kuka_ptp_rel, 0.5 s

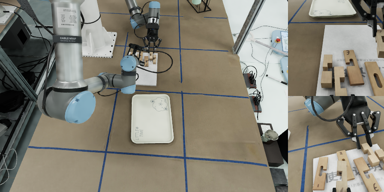R joints 25 -88 94 -6 112 14, 297 -217 70, 4 73 -68, 97 -20 -15, 20. L joints -26 -137 -57 -171 -115 -2, 393 -80 30, -3 -75 -67, -100 3 1, 31. Camera 409 -1138 998, -4 57 -82, 100 6 0

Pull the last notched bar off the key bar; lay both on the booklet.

R: PTP_REL {A1 -1.31, A2 2.61, A3 -4.36, A4 1.77, A5 -0.91, A6 -2.22}
R: GRIP(0.0)
L: GRIP(30.4)
